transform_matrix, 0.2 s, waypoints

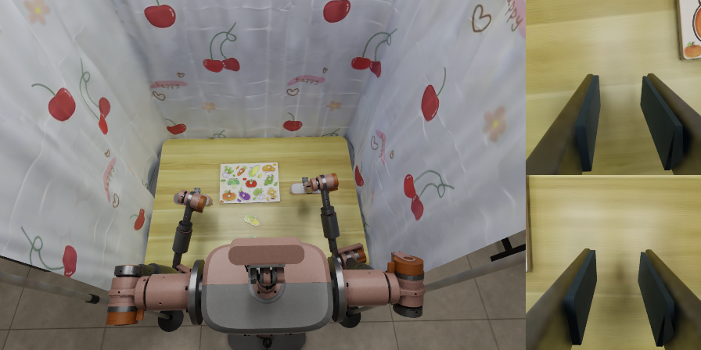R 488 -184 89, 35 1 -94, 0 -100 -1, 26. L 446 296 89, 34 -2 -94, -9 -100 -1, 25. Camera -122 6 1382, 48 0 -88, -2 -100 -1
right matrix: 0.938 0.003 0.346 0.488 0.001 -1.000 0.006 -0.184 0.346 -0.005 -0.938 0.089; gripper: 0.026
left matrix: 0.938 -0.088 0.335 0.446 -0.087 -0.996 -0.018 0.296 0.335 -0.012 -0.942 0.089; gripper: 0.025

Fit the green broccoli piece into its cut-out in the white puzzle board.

right matrix: 0.937 0.001 0.348 0.489 -0.001 -1.000 0.005 -0.187 0.348 -0.005 -0.937 0.090
left matrix: 0.910 -0.285 0.300 0.440 -0.276 -0.958 -0.074 0.268 0.309 -0.015 -0.951 0.083; gripper: 0.026
